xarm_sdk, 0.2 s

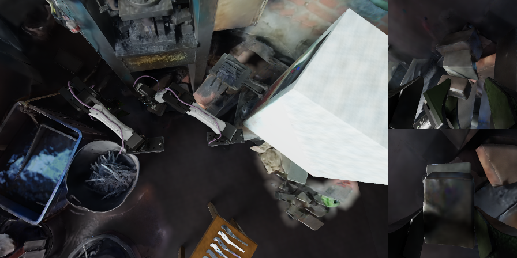R 352 225 232, 39 45 -80, 78 -62 3, 62. L 278 397 278, -12 -29 -95, 85 46 -25, 86. Camera -92 -2 1323, 18 -6 -98, -10 -99 4
right.set_servo_cartesian([351.9, 224.9, 232.3, 177.9, -36.7, 52.8])
right.set_gripper_position(606)
left.set_servo_cartesian([278.1, 397.2, 277.6, -165.4, 10.9, 121.1])
left.set_gripper_position(842)

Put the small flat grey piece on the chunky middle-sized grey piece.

right.set_servo_cartesian([344.4, 212.6, 195.7, 177.7, -34.6, 53.0])
right.set_gripper_position(206)
left.set_servo_cartesian([278.4, 397.4, 277.8, -165.3, 10.9, 121.1])
left.set_gripper_position(850)
